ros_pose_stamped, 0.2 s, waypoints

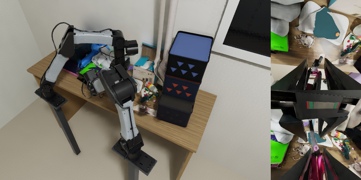R 260 -1 103, 92 1 -39, 7 -99 15, 27. L 308 13 105, -6 -6 -100, 38 -93 3, 41. Camera -321 -546 869, 56 40 -73, 59 -81 1
right_pose: {position: {x: 0.2601, y: -0.0008, z: 0.1026}, orientation: {x: 0.831, y: 0.070, z: 0.550, w: 0.041}}
right_gripper: {position: 0.0268}
left_pose: {position: {x: 0.3084, y: 0.0125, z: 0.1051}, orientation: {x: 0.981, y: 0.191, z: -0.037, w: 0.025}}
left_gripper: {position: 0.0406}

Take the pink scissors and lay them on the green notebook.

right_pose: {position: {x: 0.2573, y: -0.0004, z: 0.0906}, orientation: {x: 0.834, y: 0.083, z: 0.543, w: 0.062}}
right_gripper: {position: 0.0124}
left_pose: {position: {x: 0.2984, y: 0.0127, z: 0.0971}, orientation: {x: 0.980, y: 0.190, z: -0.045, w: 0.028}}
left_gripper: {position: 0.0415}
